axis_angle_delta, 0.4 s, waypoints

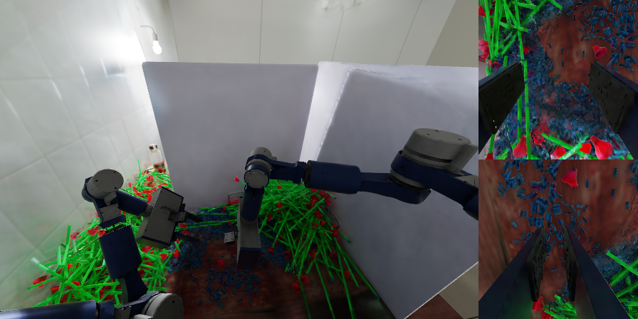R 398 5 102, 4 11 -99, 100 3 5, 15. L 477 161 118, 23 -63 -75, -96 -2 -28, 60. Base. Camera 111 0 596, 87 3 -49, 2 -100 -1

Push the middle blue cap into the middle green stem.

right rotation: 0.20 -0.04 0.98 0.1; gripper: 1.5
left position: 0.0 0.0 0.0; rotation: -0.72 -0.68 -0.12 0.1; gripper: 6.0
base: 2.0 0.3 -0.2
